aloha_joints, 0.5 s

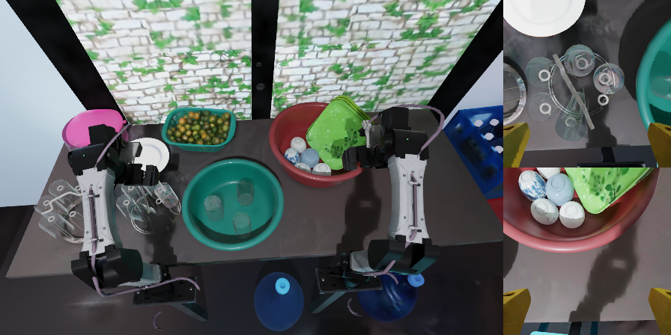R joints -12 77 97 -83 -5 -11, 276 -355 310, 45 -1 -89, 1 -100 2, 94. L joints 12 80 97 -85 5 15, 278 354 292, 37 0 -93, -6 -100 -2, 94. Camera -197 4 995, 57 -1 -82, -6 -100 -3
[0.205, 1.401, 1.690, -1.488, 0.084, 0.258, 1.00, -0.210, 1.346, 1.687, -1.451, -0.080, -0.199, 1.00]

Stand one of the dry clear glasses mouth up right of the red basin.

[0.069, 1.550, 1.777, -1.574, -0.046, 0.526, 1.00, -0.210, 1.346, 1.687, -1.451, -0.080, -0.199, 1.00]
